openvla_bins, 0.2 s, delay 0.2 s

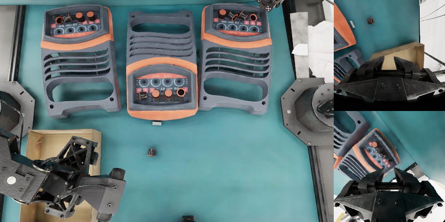R 263 -291 591, -12 9 99, 67 -73 15, 31. L -186 144 528, 4 20 98, -28 94 -18, 30. Camera 675, 1 -20 -98

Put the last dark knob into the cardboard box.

128 128 128 128 128 128 124 149 123 135 127 129 121 124
